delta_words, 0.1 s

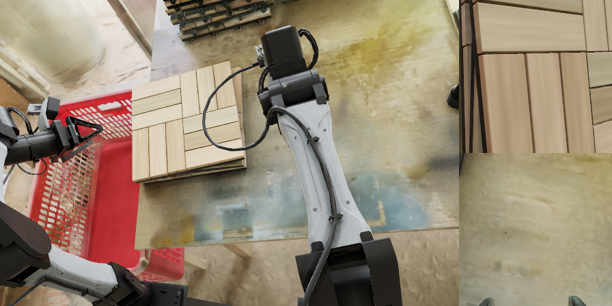R -55 630 405, -15 84 52, 97 0 26, 32. L -517 663 405, 53 69 48, 79 -62 1, 75. Camera 857, -24 88 42, 96 26 0

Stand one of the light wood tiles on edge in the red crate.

R left 22 down 14 away 26 tipaway 2 ccw 2 tipleft 1 close 14 L left 4 down 14 away 10 tipaway 2 tipright 8 close 1
